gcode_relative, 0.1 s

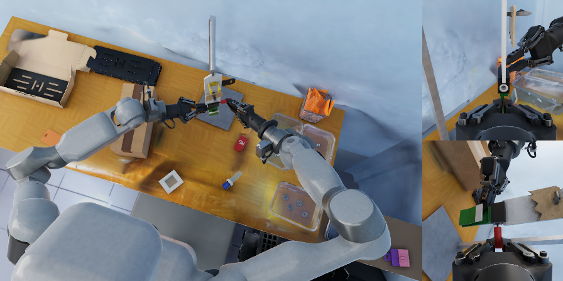R 572 -84 202, 45 83 -33, 31 20 93, 14. L 546 -31 166, 50 -81 -30, -85 -52 -1, 5. Camera 123 -169 1282, 26 9 -96, 31 -95 0

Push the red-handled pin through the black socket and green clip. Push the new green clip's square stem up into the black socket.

T1 G91 G1 X-0.9 Y1.9 Z0.0 A0.0 B0.0 C0.0 S0.0
T2 G91 G1 X0.4 Y0.5 Z0.1 A0.0 B0.0 C0.0 S0.0
